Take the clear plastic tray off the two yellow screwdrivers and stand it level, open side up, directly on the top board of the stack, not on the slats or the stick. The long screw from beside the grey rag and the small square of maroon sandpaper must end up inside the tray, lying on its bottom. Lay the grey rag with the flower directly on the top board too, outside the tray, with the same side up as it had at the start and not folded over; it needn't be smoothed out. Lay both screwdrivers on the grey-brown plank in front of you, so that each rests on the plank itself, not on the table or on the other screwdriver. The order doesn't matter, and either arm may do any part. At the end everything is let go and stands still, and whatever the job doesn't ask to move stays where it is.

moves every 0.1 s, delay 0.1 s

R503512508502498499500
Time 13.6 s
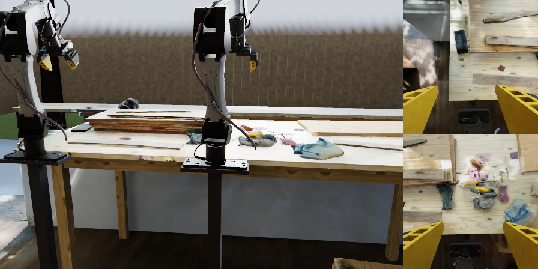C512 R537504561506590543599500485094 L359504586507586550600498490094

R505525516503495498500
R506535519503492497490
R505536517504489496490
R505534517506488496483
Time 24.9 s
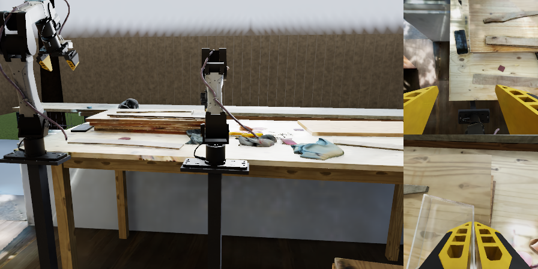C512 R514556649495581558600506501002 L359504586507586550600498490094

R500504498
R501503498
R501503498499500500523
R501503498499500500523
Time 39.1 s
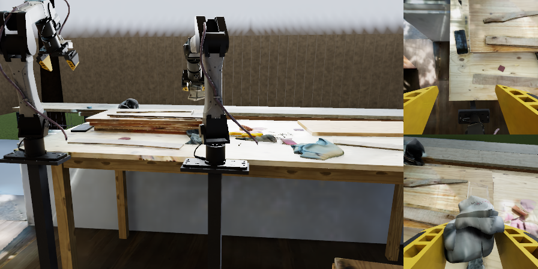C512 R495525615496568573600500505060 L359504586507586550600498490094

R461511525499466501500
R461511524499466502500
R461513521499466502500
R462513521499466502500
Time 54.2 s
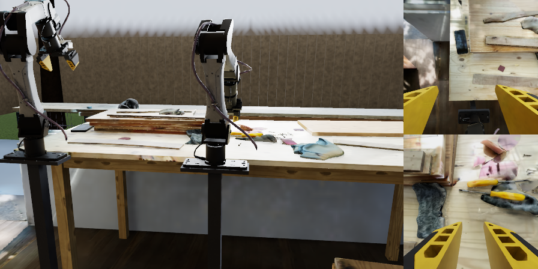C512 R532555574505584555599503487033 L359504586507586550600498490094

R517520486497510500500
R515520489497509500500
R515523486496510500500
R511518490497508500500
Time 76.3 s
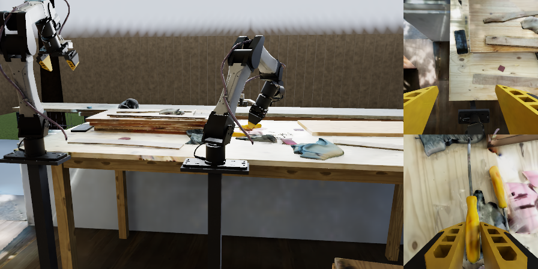C512 R553561582460591507527504596020 L359504586507586550600498490094

R462492484
R460498487
R459500489
R458500491501500502490
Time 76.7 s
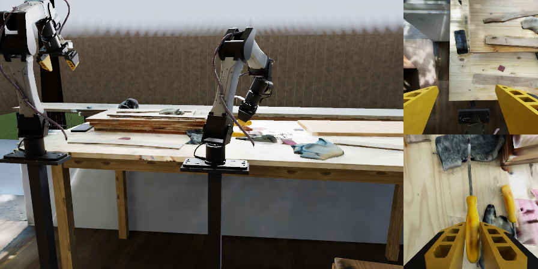C512 R541558576461592507525503597020 L359504586507586550600498490094

R457500491
R457501491500501503490
R456501490500501503490
R457501490500502503490
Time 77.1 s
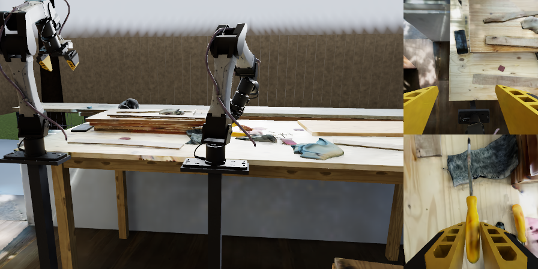C512 R528559573461592507522502597020 L359504586507586550600498490094

R457501490500502504490
R457501490500502504490
R456502490499502504490
R456502489499502504490
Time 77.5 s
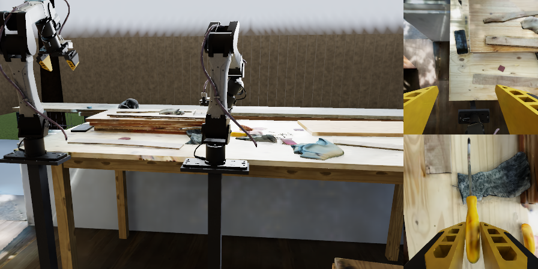C512 R512559569461592507520501598020 L359504586507586550600498490094

R457502490499502503490
R457502489499502503490
R457502489498503503490
R458503488498503503490
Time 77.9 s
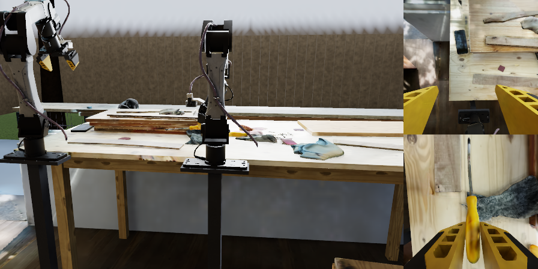C512 R498559566460591507518501598020 L359504586507586550600498490094

R459504488498503503490
R460504487498503503490
R460505487497503502490
R461506487497503502490
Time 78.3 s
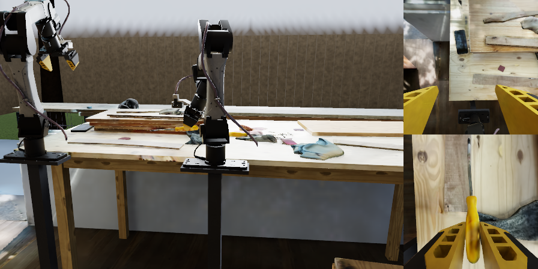C512 R486560563458590507517500599020 L359504586507586550600498490094

R462508487498504501490
R477507491498504500490
R481510492498504500490
R483512494499504500490
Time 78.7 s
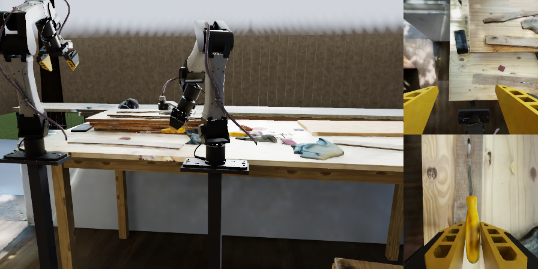C512 R475562559457590506516501599020 L359504586507586550600498490094

R481514492498502500490
R488512493497502499490
R493514495498502499490
R496518497498502499490
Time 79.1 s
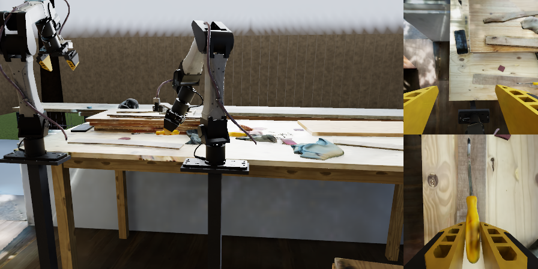C512 R469563558456589507517501598020 L359504586507586550600498490094

R497521495497502498490
R498521495497501498490
R498519495497501498490
R498518496497501499490
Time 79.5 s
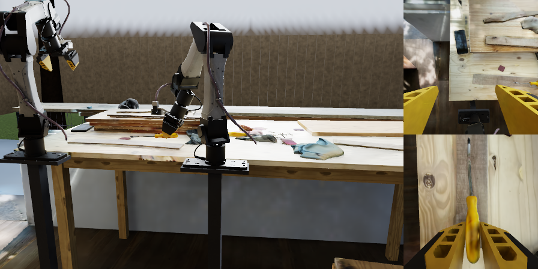C512 R468567557456589508519500598020 L359504586507586550600498490094

R498518496497500499490
R498517496497500499490
R499514495497500499490
R499511496
